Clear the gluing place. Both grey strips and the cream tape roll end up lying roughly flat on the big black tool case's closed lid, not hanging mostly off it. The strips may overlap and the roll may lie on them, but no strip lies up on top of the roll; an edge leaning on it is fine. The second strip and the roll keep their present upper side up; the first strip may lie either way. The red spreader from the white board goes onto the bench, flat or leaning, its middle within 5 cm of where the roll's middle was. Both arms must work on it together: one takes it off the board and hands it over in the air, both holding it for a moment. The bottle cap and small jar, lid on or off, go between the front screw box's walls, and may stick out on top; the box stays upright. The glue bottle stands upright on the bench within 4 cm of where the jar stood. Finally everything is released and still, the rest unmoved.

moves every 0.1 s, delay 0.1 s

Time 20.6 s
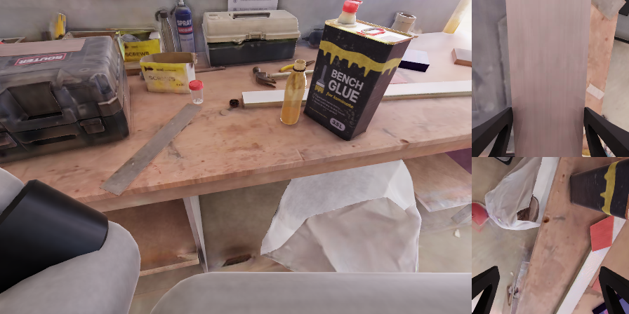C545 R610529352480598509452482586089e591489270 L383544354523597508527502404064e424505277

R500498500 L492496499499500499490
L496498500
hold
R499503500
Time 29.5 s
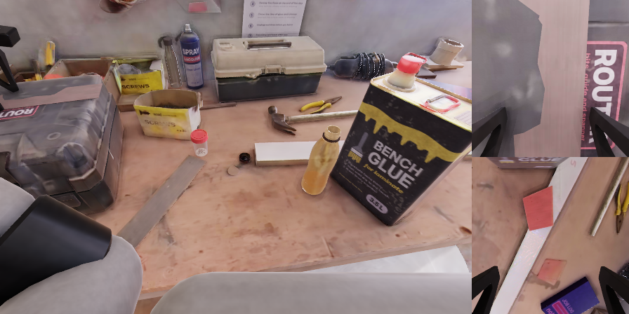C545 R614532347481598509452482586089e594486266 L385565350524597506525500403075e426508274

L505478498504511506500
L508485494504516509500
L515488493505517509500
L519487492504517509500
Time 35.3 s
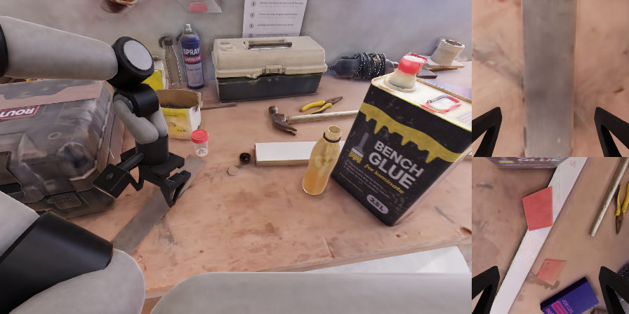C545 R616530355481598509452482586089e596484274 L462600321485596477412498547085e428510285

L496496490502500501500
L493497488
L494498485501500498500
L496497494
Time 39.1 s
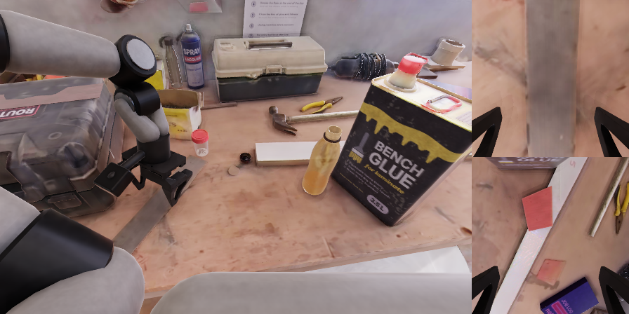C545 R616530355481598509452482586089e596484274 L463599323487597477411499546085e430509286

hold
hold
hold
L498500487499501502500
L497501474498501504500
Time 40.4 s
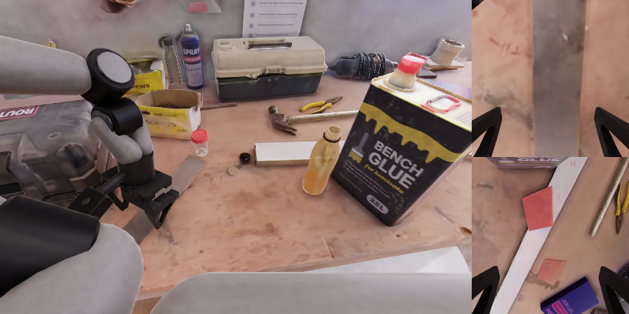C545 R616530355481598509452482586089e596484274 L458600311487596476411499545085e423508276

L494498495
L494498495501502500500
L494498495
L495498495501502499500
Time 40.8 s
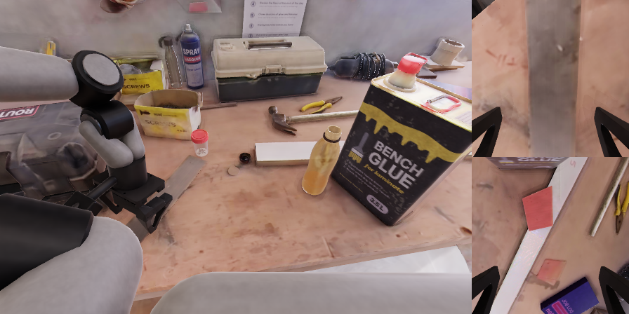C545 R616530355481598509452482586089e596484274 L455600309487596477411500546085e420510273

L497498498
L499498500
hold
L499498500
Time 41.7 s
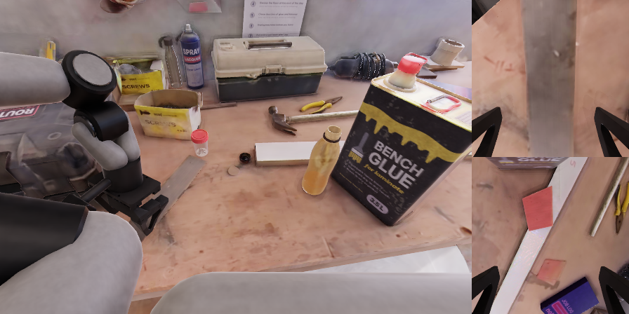C545 R616530355480598509452482586089e596484274 L454599308488597478412500548085e418512271

L500502499
L500505499
L500507499
L500508499
L500508500
L500506501
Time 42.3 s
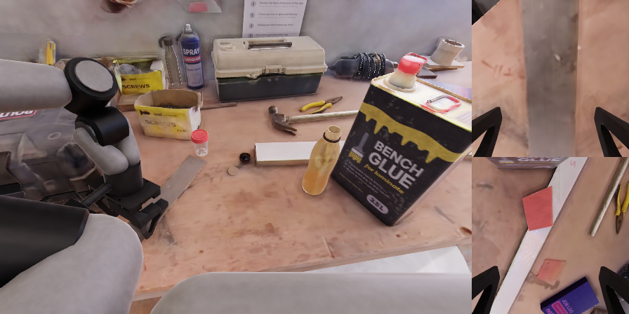C545 R616530355480598509452482586089e596484274 L454601307488596477412500548085e418513271

L500506501
L500507501
L500506501
L501507501
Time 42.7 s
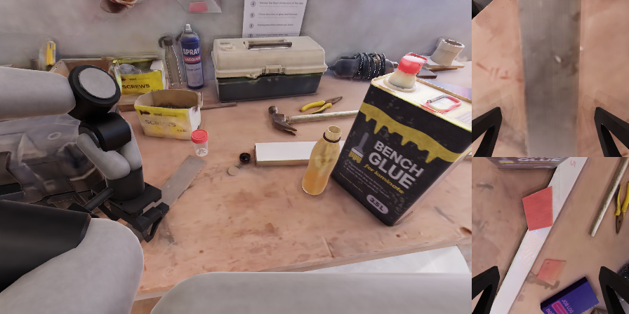C545 R616530355480598509452482586089e596484274 L454604307487596477412500548085e417515271

L501507502
L501506500
L500506501
L500507502
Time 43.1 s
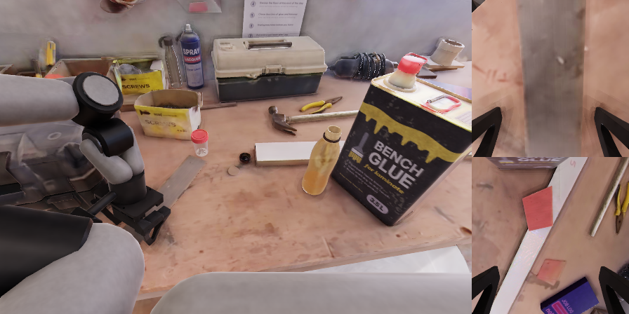C545 R616530355480598509452482586089e596484274 L454606307487596477412500548085e417516272

L500506501
L500500500500500500500
hold
hold
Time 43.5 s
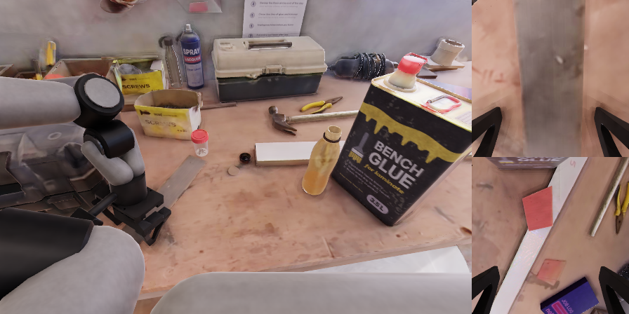C545 R616530355481598509452482586089e596484274 L454607307487597477413500549085e417517272

hold
L500500502500500500460
L500500501500500500460
L500500500500500500460
L500500501500500500460
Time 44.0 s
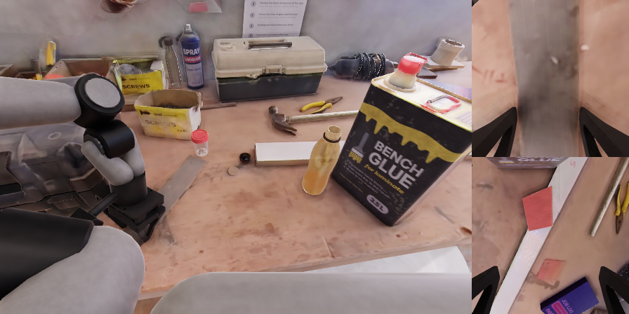C545 R616530355480598509452482586089e596484274 L454607307487596477413500549057e417517272

L500500501501500500460
L500500500500500500460
L498491497
L495482493
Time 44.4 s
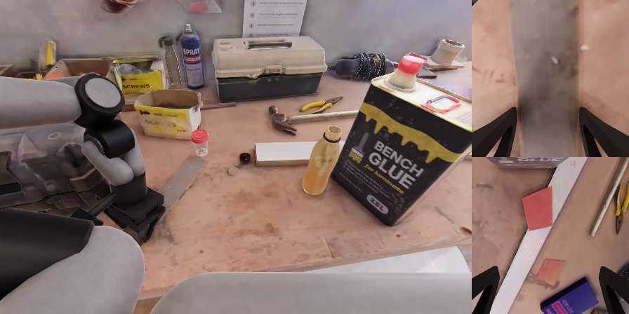C545 R616530355481598509452482586089e596484274 L454607307487596477413500548057e417517272

L495475492
L497472495
L500481497
L502490501
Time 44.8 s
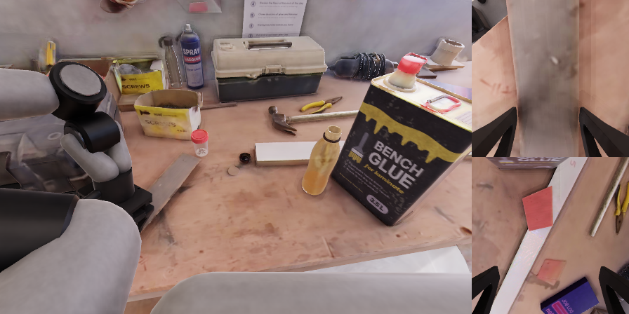C545 R616530355480598509452482586089e596484274 L451600303486596477412499548057e416514267

L503496500
L503498498
L502497498
L502498498
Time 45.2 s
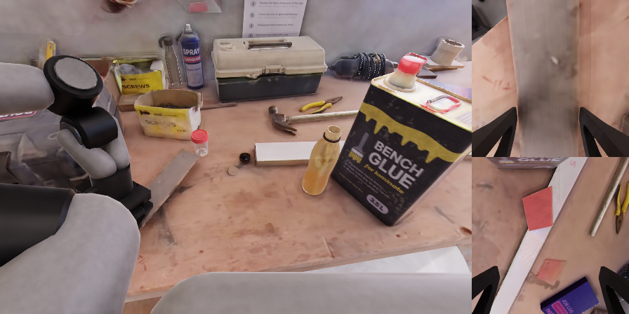C545 R616530355480598509452482586089e596484274 L451599304486597478412499548057e416513266

L502498499
L501498499
hold
hold
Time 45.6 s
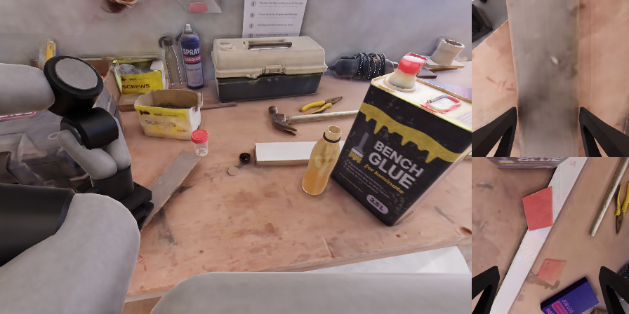C545 R616530355480598509452482586089e596484274 L452599303487596477412499548057e416512266

hold
L501482501503498501490
L501465502504497503490
L504447510508495504490
L504441513510493505490
L507443514510489505490
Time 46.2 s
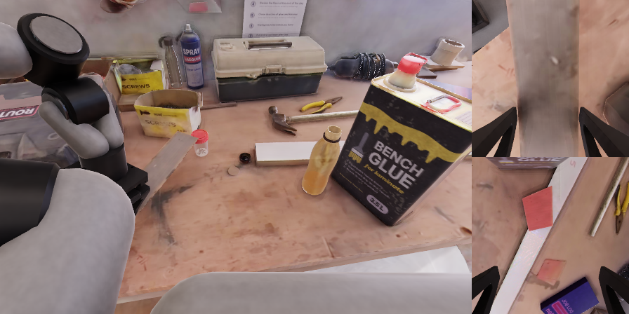C545 R616530355480598509452482586089e596484274 L453585305484597483410493544057e420500261

L509447518510485504490
L506458521509482503490
L502466523509481502490
L498476520507481500490e518482493
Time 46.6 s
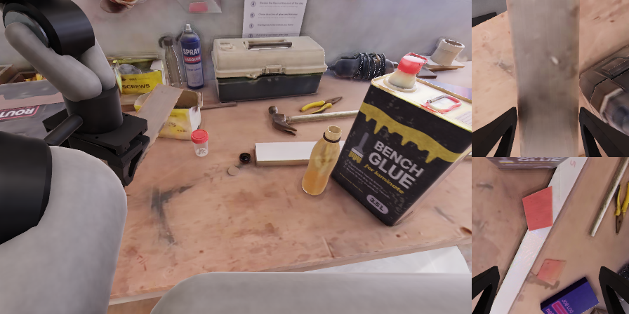C545 R616530355480598509452482586089e596484274 L456566311483598491404485523056e432483255

L495481519506481499490e513488495
L488486519506481499490
L485488517505480499490
L482489517505480498490
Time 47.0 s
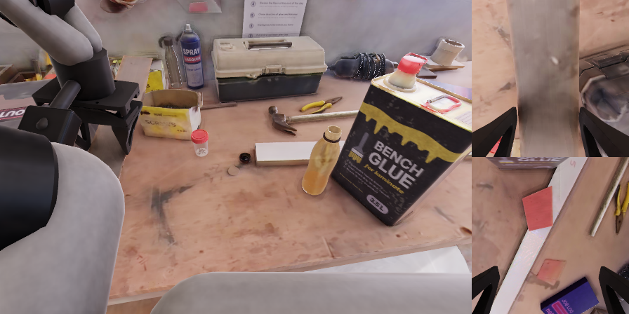C545 R616530355480598509452482586089e596484274 L454559318487599495401487496056e438478253

L479490515504480498490
L477491514504480497490
L476492514504481497490
L475493513503481496490
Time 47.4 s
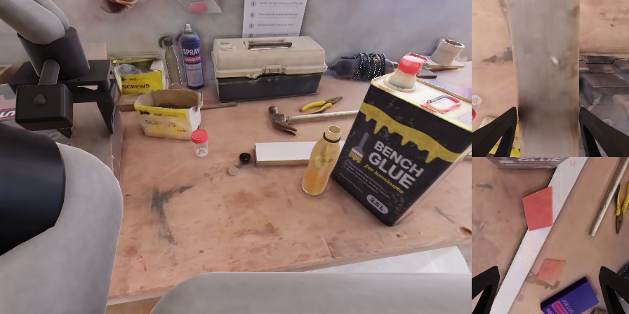C545 R616530355480598509452482586089e596484274 L446556324492600497405492469056e442475252

L474494512503480496490
L472497511502480496490
L471498510502480495490e496503506
L470498511501480496490e494505506
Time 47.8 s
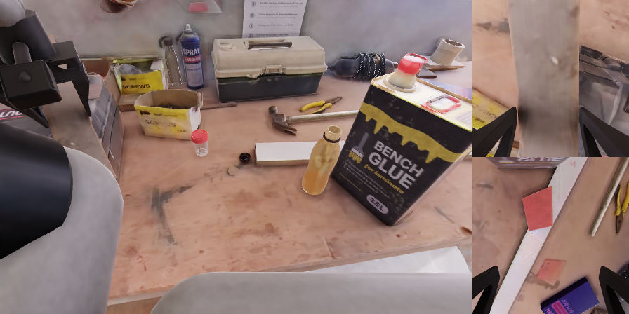C545 R616530355481598509452482586089e596484274 L436553328499600500417499444056e443475253

L471498511501480495490
L472500510501481495490
L470501509500480495490
L472501509500480495490
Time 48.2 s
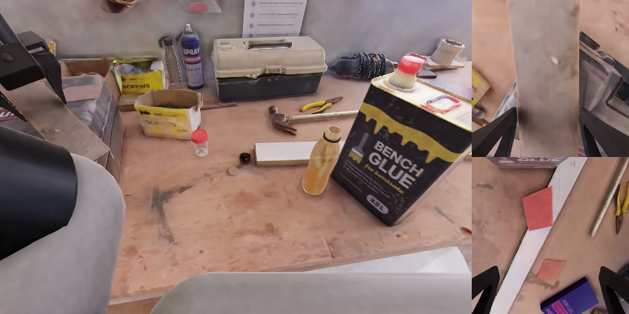C545 R616530355480598509452482586089e596484274 L426552333506600503435506424056e441477256

L472502509499480496490e491508508
L474503509498480496490e489509507
L477503510499481494490
L478506509499481494490
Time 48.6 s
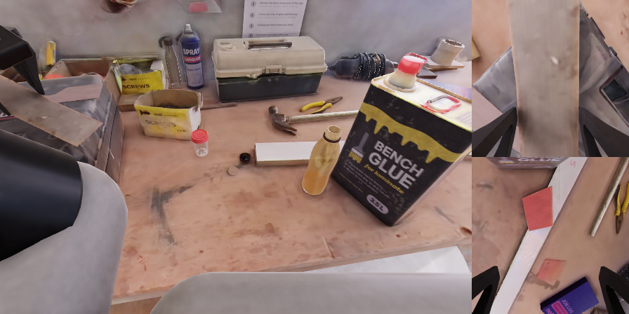C545 R616530355480598509452482586089e596484274 L416552337511599505459509409056e439479259

L479507509498480495490
L481508508497480495490
L482508508497480495490
L485510507497481495490
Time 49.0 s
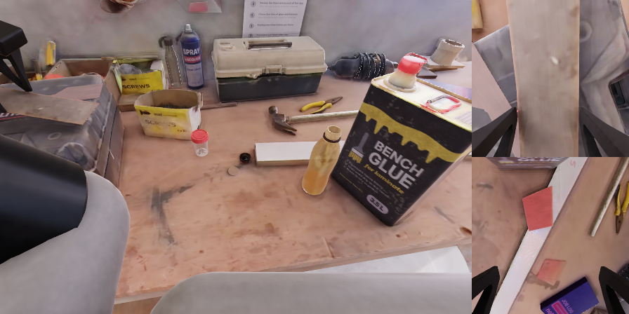C545 R616530355480598509452482586089e596484274 L409553341518598507485510402056e437482263

L488511507496481495490
L491512506495481496490
L493512504495483497490
L496508503497489498490e497503502
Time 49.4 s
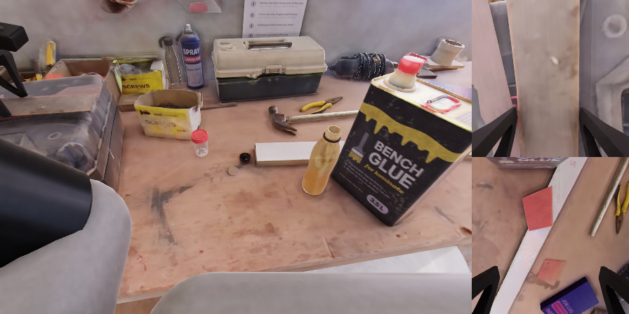C545 R616530355480598509452482586089e596484274 L404558343523597508513505401056e436484266

L498506502498494499490e496502500
L499507500499496499490
L500508499498497499490
L500508500499496499490
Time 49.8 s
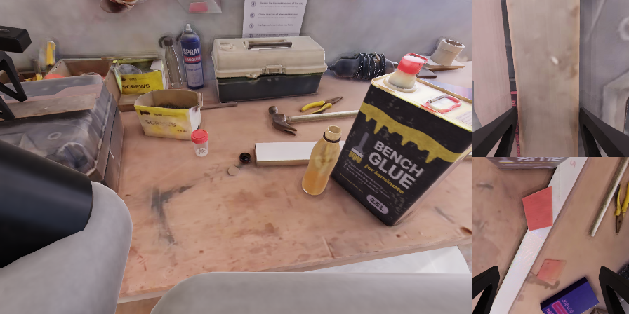C545 R616530355480598509452482586089e596484274 L403560344523597508522503402056e435485267

L499509501499496500490
L499507501
L498505501500498500514
L498502502500499500514
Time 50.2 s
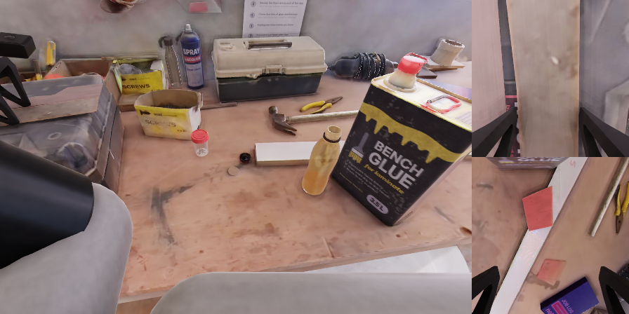C545 R616530355480598509452482586089e596484274 L404562344524597507525501403057e435485267

L498501502500499500513
L499502501
hold
hold
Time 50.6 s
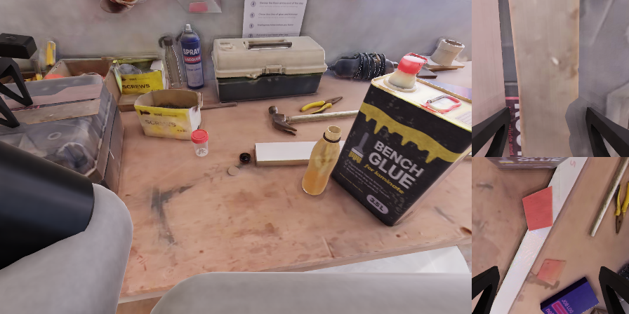C545 R616530355480598509452482586089e596484274 L404563344525597507525500403069e435486268

hold
hold
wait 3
L499489498
L498479496500501499500
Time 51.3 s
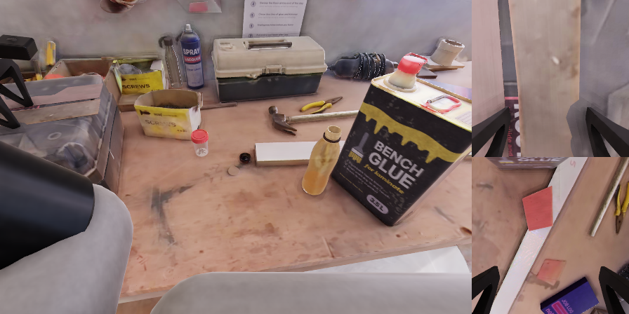C545 R616530355480598509452482586089e596484274 L404563344525597507526500403069e435486267

L491479484
L484483474
L485492473
L485496473500501499482
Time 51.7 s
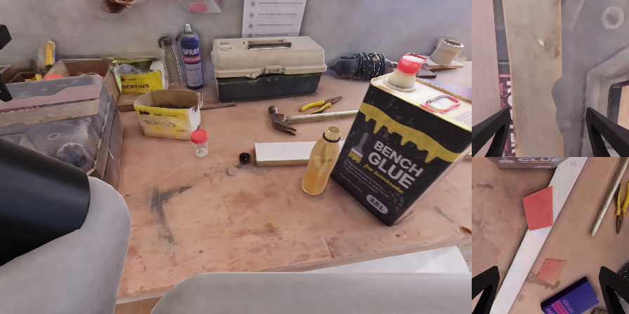C545 R614532347480598509452482586089e594486266 L398559329525596508526501404069e434486255

L483496470500501500482
L480496466499500500490
L488496477
L487497477
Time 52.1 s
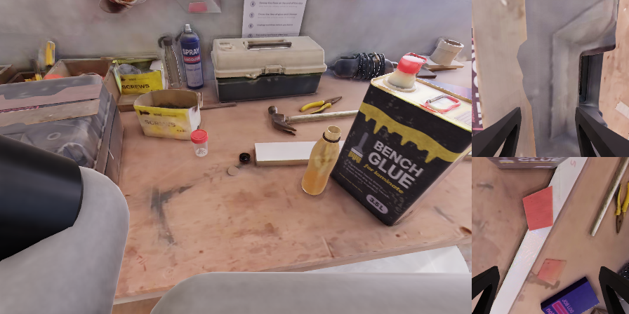C545 R614532347480598509452482586089e594486266 L391559319526596508526501404049e433485251

L484499470499501501500
L480500464
L487499477
L487500478499500501500
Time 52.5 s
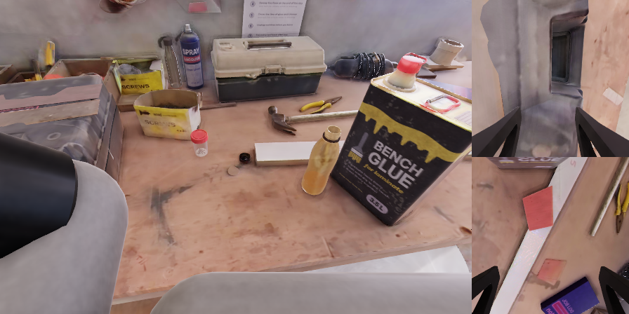C545 R614532347480598509452482586089e594486266 L385559308525596508527501404049e432486248

L484503471498499501500
L479503465
L487501477500500501500
L488503477499500502500
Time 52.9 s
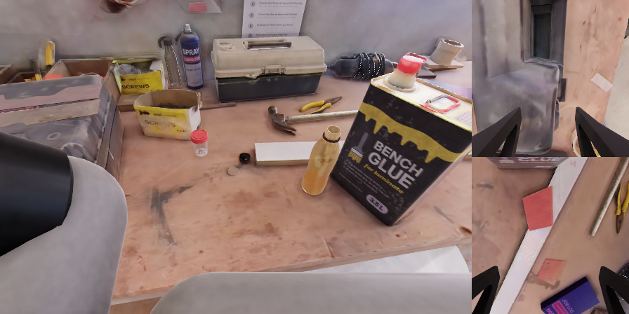C545 R614532347480598509452482586089e594486266 L378561298524597507529500404049e431487246

L484505473499500503500
L479507467499498503500
L487504479
L487507480499499502500
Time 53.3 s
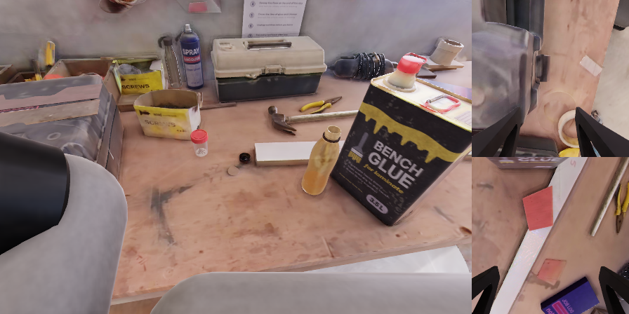C545 R614532347480598509452482586089e594486266 L372563288521598506531500405049e430488244

L484511475499499502500
L481515469498498503500
L488511479
L489514482498500502500
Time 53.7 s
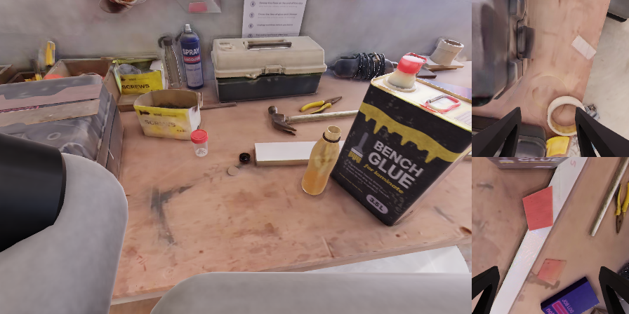C545 R614532347480598509452482586089e594486266 L365567279517598507533501406049e428491244

L486520477498499503500
L484526471497498503500
L490519480
L491518483498500502500
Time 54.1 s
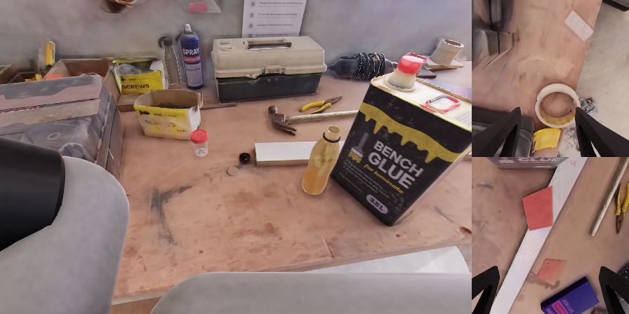C545 R614532347480598509452482586089e594486266 L359574272512599506535501406049e425494245

L488523480498500504500
L487529474497500504500
L493522481497500502500
L493520482498501502500
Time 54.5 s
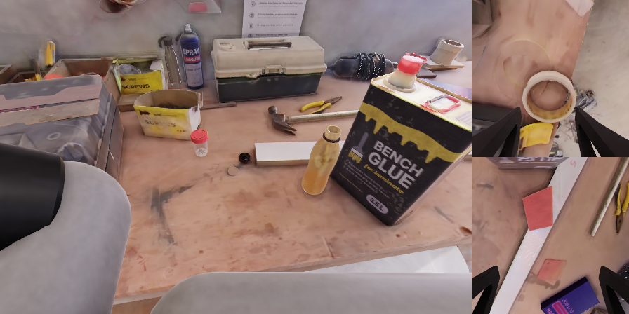C545 R614532347480598509452482586089e594486266 L354583265507600504535501406049e422499246

L491521482498502503500
L491521479497501502500
L495520485498501501500
L496514487
